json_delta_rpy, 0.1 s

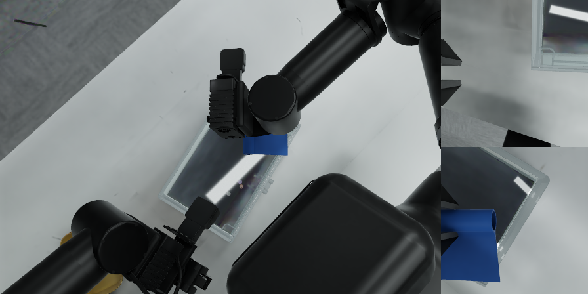R 282 -147 143, -19 -18 -96, -68 -68 26, 25. L 128 149 174, -41 0 -91, -88 -26 40, 17. Camera 192 27 1030, 12 -11 -99, -70 -71 0

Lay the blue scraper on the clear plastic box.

{"right": {"position": {"x": 5.8, "y": 12.5, "z": -2.2}, "grip": 0.00}, "left": {"grip": 0.17}}
